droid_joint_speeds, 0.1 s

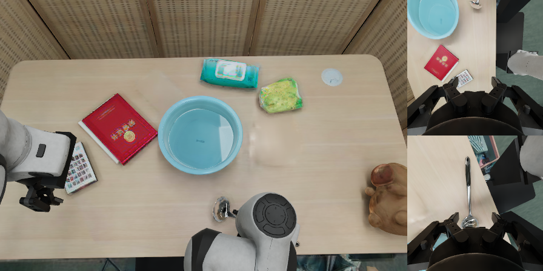R joints -13 -28 46 -175 41 149 58, 267 -157 99, 1 1 -100, -93 36 0, 85. L joints 0 -40 1 -154 0 112 46, 324 256 299, -3 -1 -100, -100 -1 3, 85. Camera 215 -56 884, 36 3 -93, 7 -100 -1

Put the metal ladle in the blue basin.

[-1.07, -0.81, 0.95, 0.00, 0.98, -0.77, -1.13, 0.00, 0.00, 0.00, 0.00, 0.00, 0.00, 0.00, 0.00, 0.00]
